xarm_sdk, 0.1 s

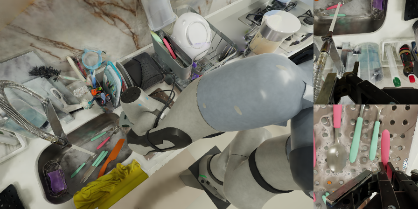R 314 -128 275, -16 -4 -99, -97 -16 16, 9. L 346 352 594, 48 2 -88, 2 100 3, 87. Camera 131 -47 1014, 36 -26 -90, -58 -81 0
right.set_servo_cartesian([314.1, -127.6, 275.1, 170.8, -0.7, -80.4])
right.set_gripper_position(91)
left.set_servo_cartesian([345.7, 352.1, 594.4, 178.1, 28.8, 178.0])
left.set_gripper_position(845)

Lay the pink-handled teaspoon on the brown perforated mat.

right.set_servo_cartesian([285.0, -185.9, 280.3, 167.7, -3.7, -88.0])
right.set_gripper_position(0)
left.set_gripper_position(847)
